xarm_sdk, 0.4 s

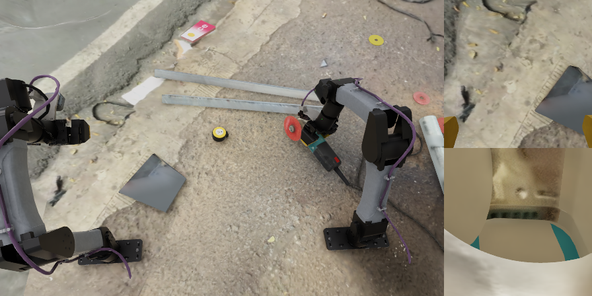R 349 -319 47, -24 21 -95, 43 -85 -29, 61. L 273 448 307, 46 1 -89, 0 -100 0, 93. Camera -123 36 945, 46 -2 -89, -5 -100 -1
right.set_servo_cartesian([348.8, -319.0, 47.4, -162.7, 6.7, 28.8])
right.set_gripper_position(558)
left.set_servo_cartesian([273.2, 448.3, 306.7, -179.7, -27.6, 0.1])
left.set_gripper_position(850)

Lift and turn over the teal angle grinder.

right.set_servo_cartesian([340.5, -317.6, 87.8, -161.6, 5.7, 28.4])
right.set_gripper_position(181)
